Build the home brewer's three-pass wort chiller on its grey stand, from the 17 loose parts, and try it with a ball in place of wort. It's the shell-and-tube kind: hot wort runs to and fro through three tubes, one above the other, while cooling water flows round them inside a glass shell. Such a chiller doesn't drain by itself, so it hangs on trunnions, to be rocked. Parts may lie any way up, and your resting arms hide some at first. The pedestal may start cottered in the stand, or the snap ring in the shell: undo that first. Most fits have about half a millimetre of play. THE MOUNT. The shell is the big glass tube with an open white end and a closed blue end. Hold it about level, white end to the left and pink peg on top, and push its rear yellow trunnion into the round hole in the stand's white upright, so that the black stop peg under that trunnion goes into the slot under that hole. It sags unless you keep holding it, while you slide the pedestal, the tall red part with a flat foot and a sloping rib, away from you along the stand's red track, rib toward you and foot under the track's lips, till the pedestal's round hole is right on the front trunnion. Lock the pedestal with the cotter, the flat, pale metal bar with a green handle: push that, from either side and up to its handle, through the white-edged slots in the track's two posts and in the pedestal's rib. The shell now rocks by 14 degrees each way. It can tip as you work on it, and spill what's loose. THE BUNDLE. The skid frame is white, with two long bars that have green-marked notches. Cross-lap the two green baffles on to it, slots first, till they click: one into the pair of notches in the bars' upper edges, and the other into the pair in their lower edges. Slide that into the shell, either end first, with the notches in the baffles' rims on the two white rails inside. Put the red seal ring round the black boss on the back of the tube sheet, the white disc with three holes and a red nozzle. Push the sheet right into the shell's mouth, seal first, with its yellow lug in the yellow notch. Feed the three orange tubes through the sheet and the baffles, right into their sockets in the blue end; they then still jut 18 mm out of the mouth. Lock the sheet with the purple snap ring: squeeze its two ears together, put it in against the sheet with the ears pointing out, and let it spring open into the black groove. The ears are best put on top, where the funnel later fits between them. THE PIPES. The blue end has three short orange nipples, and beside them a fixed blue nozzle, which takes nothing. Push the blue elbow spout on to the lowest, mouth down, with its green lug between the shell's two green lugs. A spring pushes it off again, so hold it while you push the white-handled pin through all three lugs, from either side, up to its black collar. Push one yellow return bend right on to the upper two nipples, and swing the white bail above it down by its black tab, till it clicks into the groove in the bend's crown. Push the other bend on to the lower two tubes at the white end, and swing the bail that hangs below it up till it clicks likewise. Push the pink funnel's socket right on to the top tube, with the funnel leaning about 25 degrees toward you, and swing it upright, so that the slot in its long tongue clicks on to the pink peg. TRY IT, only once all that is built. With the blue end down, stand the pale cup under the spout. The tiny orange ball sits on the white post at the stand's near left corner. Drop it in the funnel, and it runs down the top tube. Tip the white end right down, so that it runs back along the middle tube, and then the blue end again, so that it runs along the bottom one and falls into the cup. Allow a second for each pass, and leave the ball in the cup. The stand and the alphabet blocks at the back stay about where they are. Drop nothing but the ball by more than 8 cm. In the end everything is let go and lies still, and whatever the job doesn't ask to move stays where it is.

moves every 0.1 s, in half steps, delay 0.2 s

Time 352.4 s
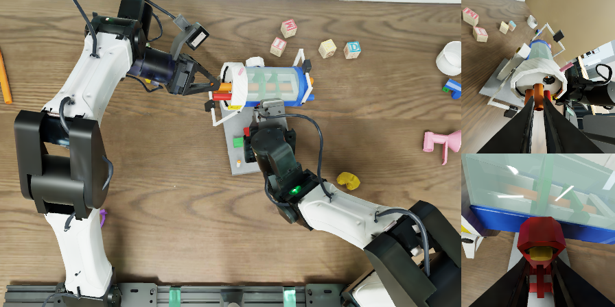C572 R520688334490550586599496514027 L502671337590543488525429434015

L504502502
hold
hold
hold
L507502503
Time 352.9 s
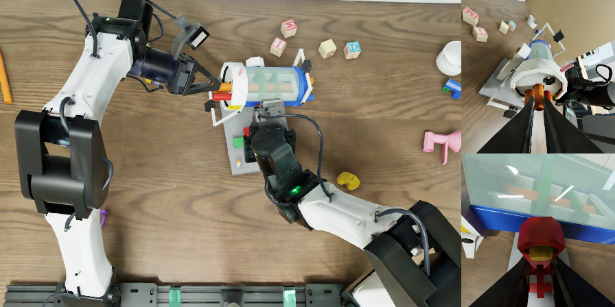C572 R520688334490550586599496514027 L502671337590543488525429434015

L512502503
L514502502
L514504502
L512502503
